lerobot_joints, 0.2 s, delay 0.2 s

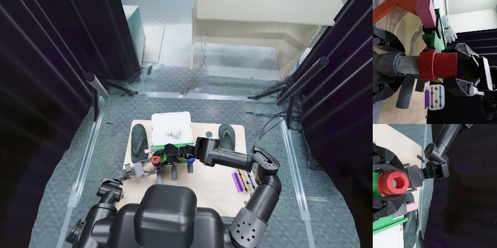R joints -71 -37 94 -111 -53 20 23, 331 124 198, -11 84 -53, 99 13 0, 44. L joints 14 30 -12 -85 19 -27 -53, 339 118 90, 40 -91 -10, -92 -39 -5, 47. Camera 58 -46 1233, 44 1 -90, 5 -100 1
{"right_j1.pos": -70.8, "right_j2.pos": -37.5, "right_j3.pos": 94.1, "right_j4.pos": -111.4, "right_j5.pos": -52.7, "right_j6.pos": 19.6, "right_j7.pos": 23.1, "right_grip.pos": 46, "left_j1.pos": 13.9, "left_j2.pos": 30.2, "left_j3.pos": -12.1, "left_j4.pos": -85.3, "left_j5.pos": 18.8, "left_j6.pos": -27.4, "left_j7.pos": -53.3, "left_grip.pos": 49}

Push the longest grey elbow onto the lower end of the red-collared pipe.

{"right_j1.pos": -70.8, "right_j2.pos": -37.5, "right_j3.pos": 94.1, "right_j4.pos": -111.4, "right_j5.pos": -52.7, "right_j6.pos": 19.6, "right_j7.pos": 23.1, "right_grip.pos": 0, "left_j1.pos": 15.8, "left_j2.pos": 31.8, "left_j3.pos": -11.1, "left_j4.pos": -90.2, "left_j5.pos": 19.4, "left_j6.pos": -24.8, "left_j7.pos": -52.1, "left_grip.pos": 2}
